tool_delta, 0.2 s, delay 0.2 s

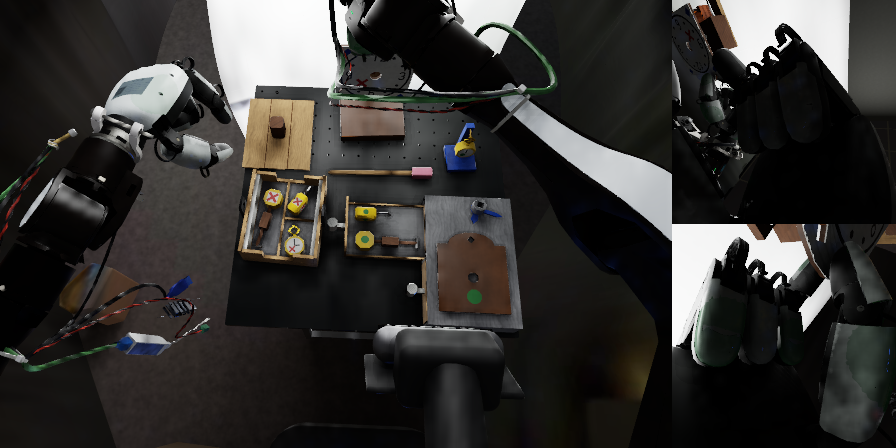R 39 501 466, -34 94 3, 5 5 -100, 4, tips 41 86 65, 43 60 72, 23 76 1, 39 72 -12, 53 71 -26. L -152 532 339, 87 48 14, -5 -20 98, 29, tips 33 -100 76, 36 -49 83, 15 -76 10, 30 -76 -4, 44 -76 -15. Camera 784, 0 93 36, 100 0 0

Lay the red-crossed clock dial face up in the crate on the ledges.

R492533404482459536496t500500500i500500500l500500501 L469519548513434475505t500501500i500500500
